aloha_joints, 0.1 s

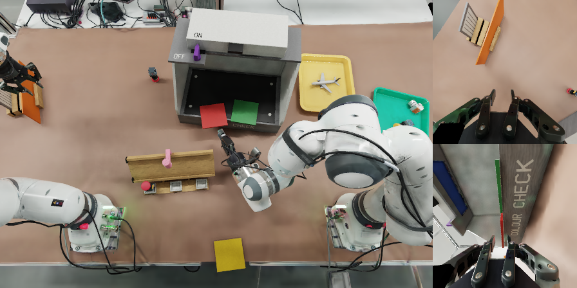R joints 62 40 15 -133 -133 87 -103, 309 8 90, 88 47 0, 0 0 -100, 31. L joints -10 -13 33 -135 6 127 -24, 437 726 251, 2 0 -100, 69 -73 2, 39. Camera -88 16 1042, 35 1 -94, 0 -100 -1
[-0.170, -0.226, 0.576, -2.362, 0.103, 2.223, -0.426, 0.46, 1.088, 0.699, 0.270, -2.317, -2.328, 1.511, -1.800, 0.36]

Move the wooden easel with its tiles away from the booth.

[-0.133, -0.380, 0.458, -2.452, 0.178, 2.163, -0.628, 0.46, 1.088, 0.699, 0.270, -2.317, -2.328, 1.511, -1.800, 0.36]
